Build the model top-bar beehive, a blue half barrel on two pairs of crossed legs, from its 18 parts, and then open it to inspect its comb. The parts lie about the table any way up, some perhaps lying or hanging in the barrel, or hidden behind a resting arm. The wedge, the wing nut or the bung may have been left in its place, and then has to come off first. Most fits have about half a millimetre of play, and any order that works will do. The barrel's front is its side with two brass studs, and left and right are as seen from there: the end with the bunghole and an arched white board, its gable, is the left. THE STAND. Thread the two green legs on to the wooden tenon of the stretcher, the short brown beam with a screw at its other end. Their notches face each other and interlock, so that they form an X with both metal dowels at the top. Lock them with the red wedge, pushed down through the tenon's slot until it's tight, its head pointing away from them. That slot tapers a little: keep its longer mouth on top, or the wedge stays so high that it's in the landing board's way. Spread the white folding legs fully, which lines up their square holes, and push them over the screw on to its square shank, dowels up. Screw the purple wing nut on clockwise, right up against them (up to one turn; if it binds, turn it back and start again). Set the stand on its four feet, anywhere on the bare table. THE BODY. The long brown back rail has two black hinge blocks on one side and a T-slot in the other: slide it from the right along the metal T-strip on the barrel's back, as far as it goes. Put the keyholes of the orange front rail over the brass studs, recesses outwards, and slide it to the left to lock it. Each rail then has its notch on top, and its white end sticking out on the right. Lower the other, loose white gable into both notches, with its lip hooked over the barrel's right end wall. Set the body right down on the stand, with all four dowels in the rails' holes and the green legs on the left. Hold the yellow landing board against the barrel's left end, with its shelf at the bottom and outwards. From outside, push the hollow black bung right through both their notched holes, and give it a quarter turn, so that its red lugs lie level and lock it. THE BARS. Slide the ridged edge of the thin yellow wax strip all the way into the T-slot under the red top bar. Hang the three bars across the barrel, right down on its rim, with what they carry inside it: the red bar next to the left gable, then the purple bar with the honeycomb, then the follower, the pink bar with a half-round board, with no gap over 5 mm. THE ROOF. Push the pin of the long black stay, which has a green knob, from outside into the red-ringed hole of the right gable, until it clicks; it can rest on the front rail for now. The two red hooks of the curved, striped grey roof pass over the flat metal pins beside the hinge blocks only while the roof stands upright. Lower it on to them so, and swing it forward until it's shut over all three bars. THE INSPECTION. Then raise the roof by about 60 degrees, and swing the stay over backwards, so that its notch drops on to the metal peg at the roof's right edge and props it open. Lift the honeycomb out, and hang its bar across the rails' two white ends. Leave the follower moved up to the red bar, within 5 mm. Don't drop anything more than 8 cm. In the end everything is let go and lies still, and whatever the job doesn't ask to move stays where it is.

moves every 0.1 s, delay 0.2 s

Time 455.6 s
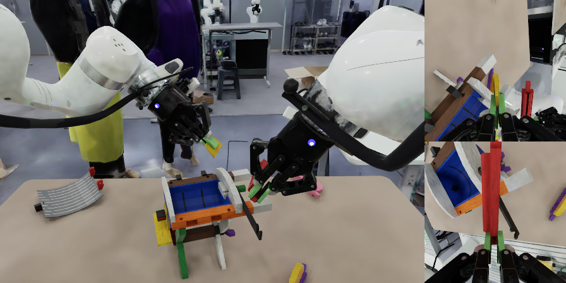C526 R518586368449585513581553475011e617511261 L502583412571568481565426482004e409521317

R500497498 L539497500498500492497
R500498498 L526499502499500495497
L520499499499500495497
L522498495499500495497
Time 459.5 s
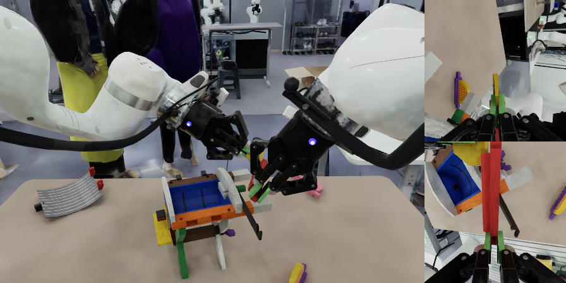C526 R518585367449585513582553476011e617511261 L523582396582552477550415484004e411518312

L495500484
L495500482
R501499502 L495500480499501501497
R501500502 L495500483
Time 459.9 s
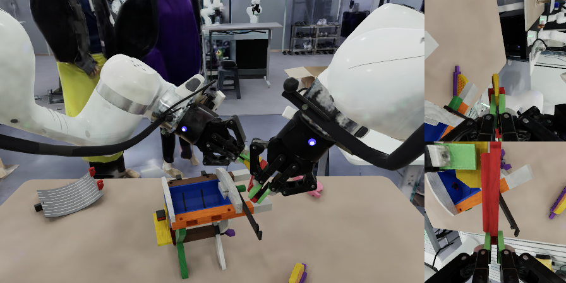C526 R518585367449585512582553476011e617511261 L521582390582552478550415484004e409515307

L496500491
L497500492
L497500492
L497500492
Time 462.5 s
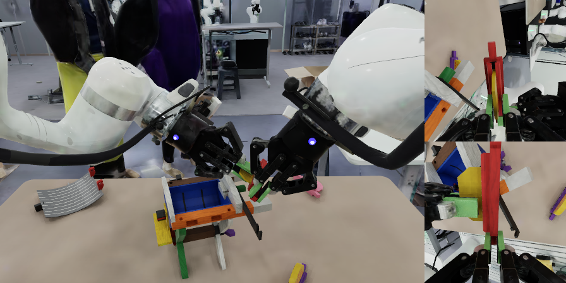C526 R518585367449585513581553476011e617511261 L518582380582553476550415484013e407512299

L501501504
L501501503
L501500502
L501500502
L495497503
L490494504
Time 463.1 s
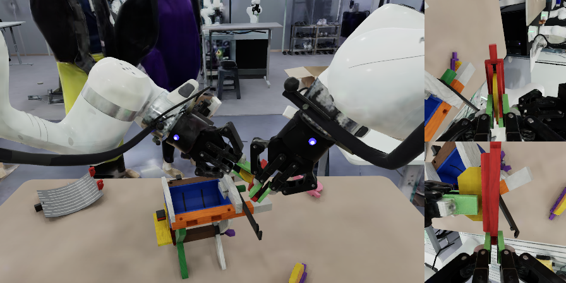C526 R518585367449585513582553476011e617511261 L518582381582553477550415484013e407512299

L486491504
L485491502
L492496501
L497500499
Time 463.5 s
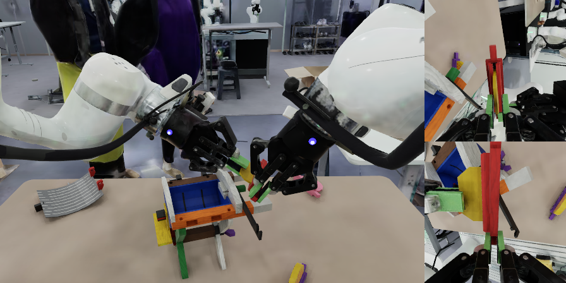C526 R518585367449585513582553476011e617511261 L514579383582553477550415484013e406512299

hold
hold
hold
hold
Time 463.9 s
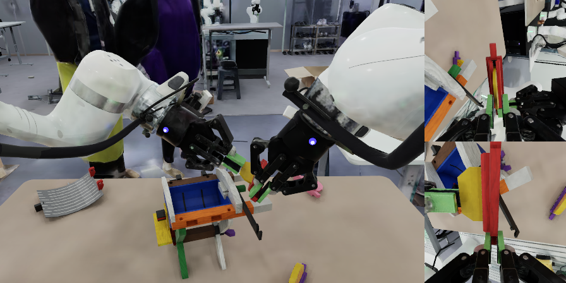C526 R518585367449585513582553476011e618511260 L513579383582553477550415484013e405512298

R510499500504493500490
R520499500508486499490
R527499499508484499490
R525500498508483499490
R522500499508483499490
R523500500508484499490
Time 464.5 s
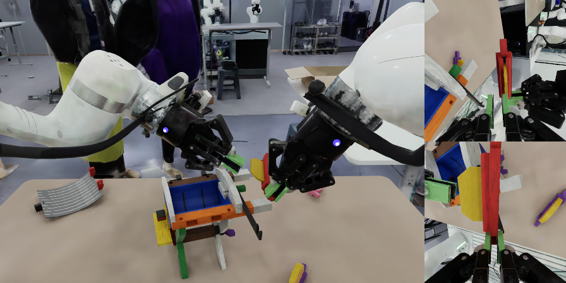C526 R527584367448585511585552502011e623513258 L513579383582553477550415484013e405512298

R524499500508484499490
R524499499508483499490
R524500499508483499490
R524499500508484499490
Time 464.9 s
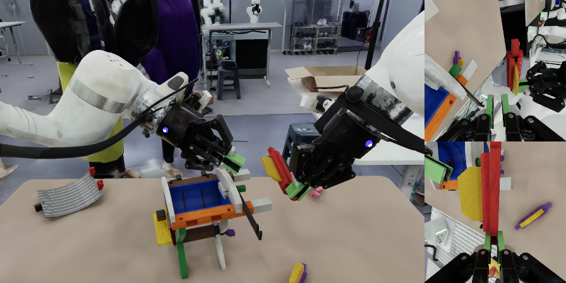C526 R537584367447584509582549529011e629516256 L513579383582553477550415484013e405512298

R523499500508484499490
R523499500508483499490
R522498500508483499490
R522498500508483499490
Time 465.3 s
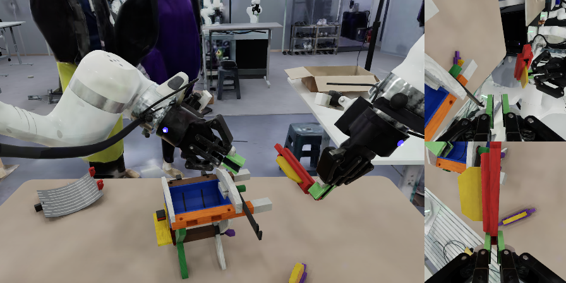C526 R547584366447585506573542554011e635519254 L513579383582553477550415484013e405512298

R514497500508483499490 L492496498495506500500
R506496500508484499490 L485492496490512500500
R490497501508484498490 L480490499488516501500
R481498501508483498490 L483491501489516501500
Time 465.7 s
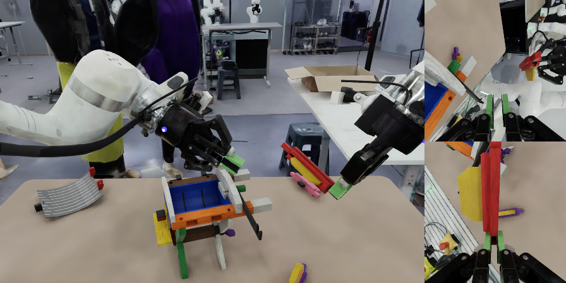C526 R553583366447585504557532576011e639522255 L510578381579551467549414486013e406513302

R476499502508483499490 L486490497489516501506
R477499504508484499490 L483489498489515500506
R478499503508484499490 L481490498489515500507
R477499502508484499490 L483490497488515500500
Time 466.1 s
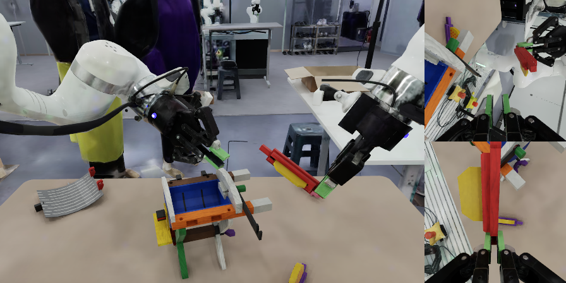C526 R544582366449586501537521591011e640521261 L503574380569544442547413489020e407519315

R477499503508484499490 L484491495488516501500
R478500503508484498490 L484491494489516501500
R478499503508484498490 L485491492489515501500
R477500503509483499490 L487491489489515500500
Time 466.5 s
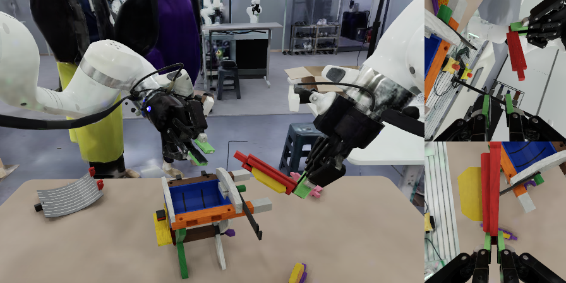C526 R534582365451587499513508599011e638519268 L495570377553533422546412494022e408528328

R478500503508484499490 L490494487490514500500
R482500503506487499490 L493497488491512501500
R486499504505491499490 L495497491494510500500
R490499503504493500490 L498498491496506500500
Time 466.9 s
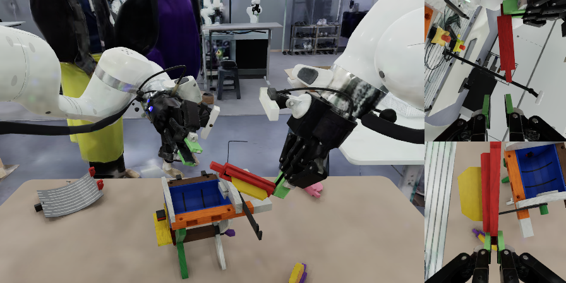C526 R525582365453588498490497599011e635517274 L491568372536520409547412499022e411537336

R492500502503494500490 L500500492498504500500
R493500502502495499490 L501500491498503500500
R493500503503495499490 L500500492
R493500502503495499490 L500501493498502500500
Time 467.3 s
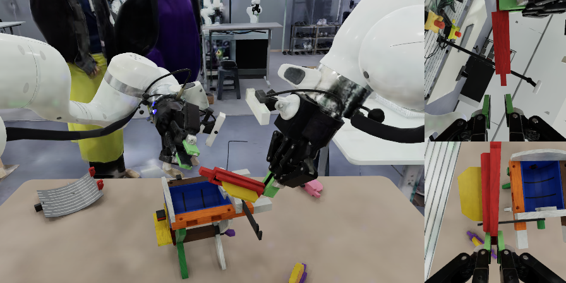C526 R522582366453588498481492598011e633517277 L490567368529516406546411499022e412539338

R494500502502496500490 L500501493
R494500503502496500490 L501501493498502500500
R496500503 L501501496
R498500502
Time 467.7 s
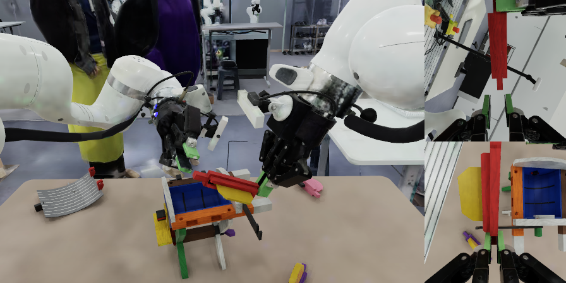C526 R519582366454589498475489596011e632516278 L490567366527514405547412500022e412539337

hold
hold
hold
hold
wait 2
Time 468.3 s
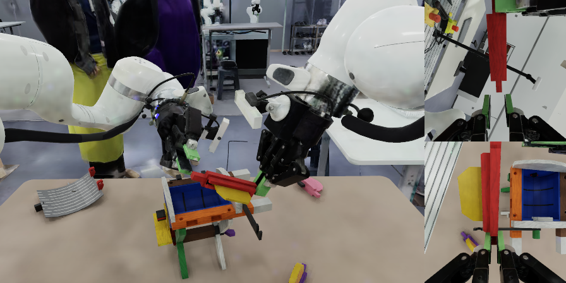C526 R519582366454589498474488596011e631516279 L490567365527514405547412501022e413538337

hold
L502499494
L504498488501500499500
L503499488
L502500491
L501502493
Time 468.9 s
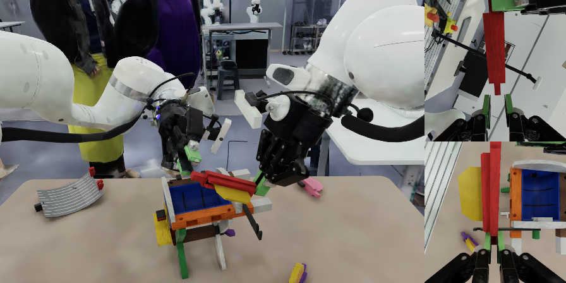C526 R519582366454589498474488596011e631516279 L492566362526514405546411500022e413537335

L503503492
L502501494
L501501495
L501502494
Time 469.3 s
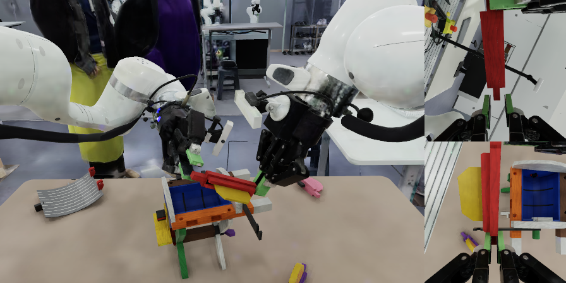C526 R519582366454589498474488596011e631516279 L492567359526514405546411500022e412534333

L502502492
L502501493
L501501497
hold
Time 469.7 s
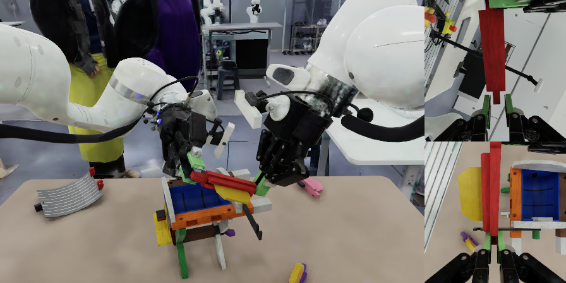C526 R519582366454589498474488596011e631516279 L493567357526514405546411500022e412533332

L500501499500500500478
L500501499500500500478
L500501499500500500481
L500500499500500500490
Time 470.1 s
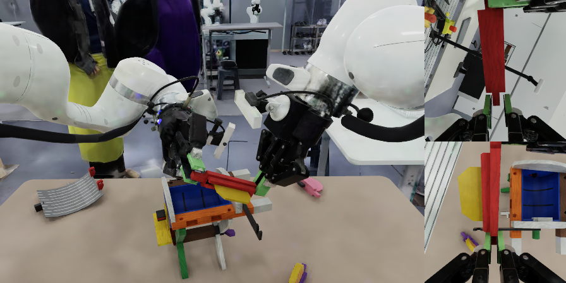C526 R519582366454589498474488596011e631516279 L493567357526514405546411500010e412532331

L500500499500500500491
L500500499500500500491
hold
hold
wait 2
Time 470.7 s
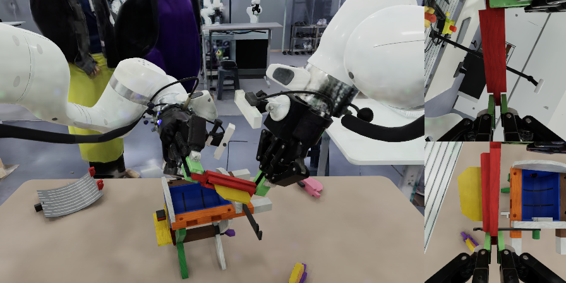C526 R519582366454589498474488596011e631516279 L493567357526514405546411500009e412532331

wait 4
R501500500500500500514
R501500500500500500510
R501500500500500500510
hold
L499501502
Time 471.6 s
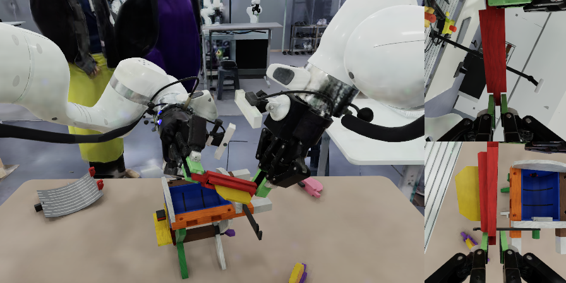C526 R519582366454589498474488596019e631516279 L493567356526514404546411500009e412532331

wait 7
R499500500
R503493500
R506487500
R510482500
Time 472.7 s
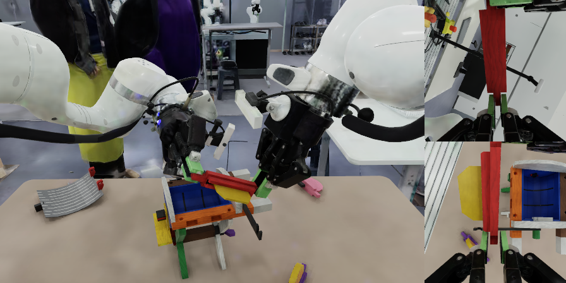C526 R519581366454589498474488596020e632516278 L493567357526514405546411500009e412532331

R510483500
R505491501
R501498501
R499502500
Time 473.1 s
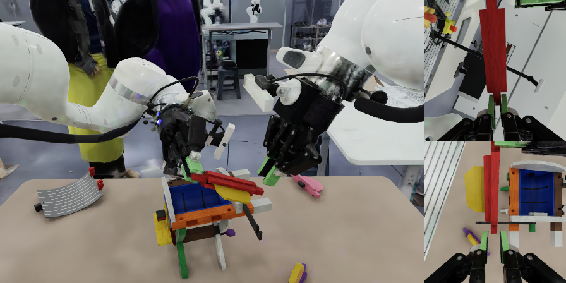C526 R522574366454589498474488596020e633517277 L493567357526514405546411500009e412532331

hold
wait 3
R514500501 L499498503505496505491
R529500501 L498497507509492510491
R525500499 L498496504508494507491
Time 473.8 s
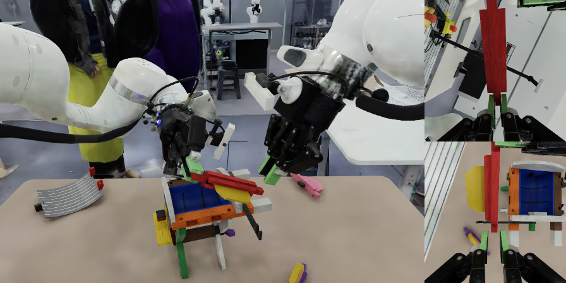C526 R523575366454589498474488596020e634517276 L493567357527515405547412500009e412532331

R524499497 L498498502506495507491
R526502498 L500504507507492510491
R523500499 L498500505507494506491
R510499498 L496497502508495506491
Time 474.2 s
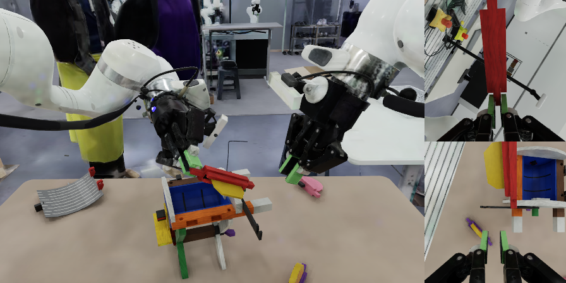C526 R535575366455589499474488596020e639520273 L492567361534531411560421495009e410526325

R496501499 L499505506508493510491
R496501501 L497506510511490512491
L496504506511490511491
L497508506511490511491
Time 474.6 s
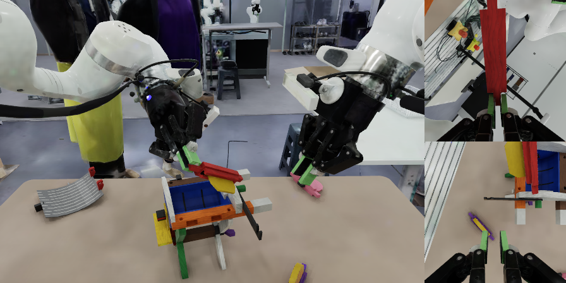C526 R537575366454589499474488596020e641521271 L491566364537547420571430492009e409522319

L498510507511491511491
L497510507511491512491
L497510505511491512491
L497512505511491511491
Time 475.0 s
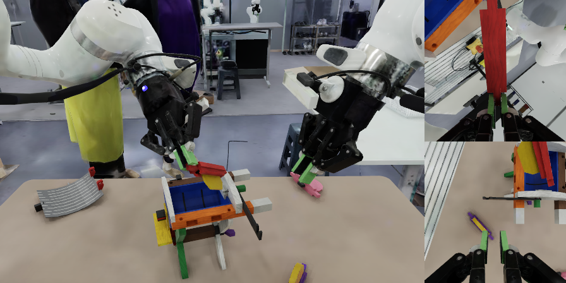C526 R537575366454589499474488596020e641521271 L490569367538565434583445493009e407516310

L498513505511491511491
L497514504511490512491
L497513504511491512491
L498513503512491512491
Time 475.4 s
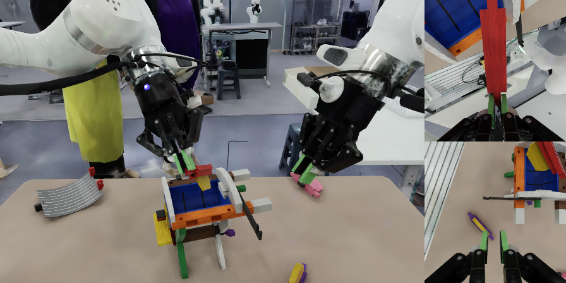C526 R537575366454589498474488596020e641521271 L489574370533581451592461497009e406513302

L498514504512491512491
L498514503511491511491
L497514503511491511491
L497514503511491512491
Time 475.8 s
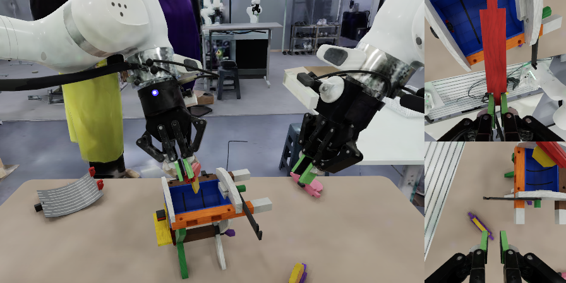C526 R537575366454589498474488596020e641521271 L488578371523592469597477505009e405511295

L498513502512491512491
L498513502512491512491
L497514503511491511491
L498516503510491511491
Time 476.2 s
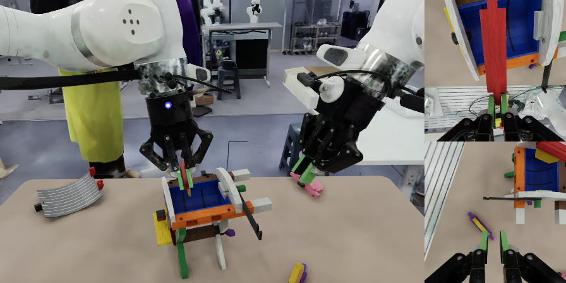C526 R537575366454589498474488596020e641521271 L487584373510599487598492516009e405510290

L498517503509493509491
L499513502506496506491
L499511501503498502491
L499509501
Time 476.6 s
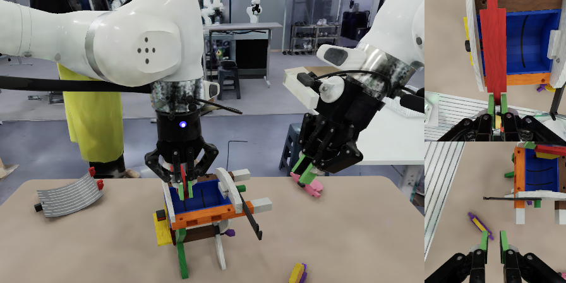C526 R537575366454589498474488596020e641521271 L487590373498600499597502526009e406509288

L499510500
L499508500
L500507501
L500508501
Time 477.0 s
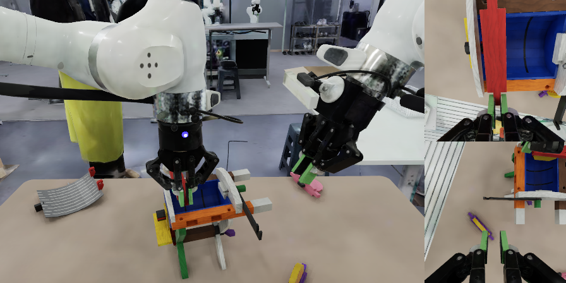C526 R537575366454589498474488596020e641521271 L487593373498600499596503527009e406510288

L500508500
L500505500
hold
hold
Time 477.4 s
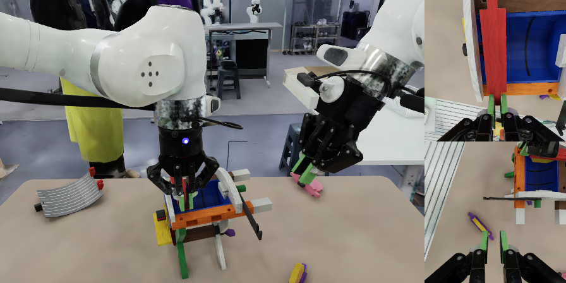C526 R537575366454589498474488596020e641521271 L487595373498600499596503527009e406510289

hold
L499504499
L498507497500501499491
L498508497
L499506498
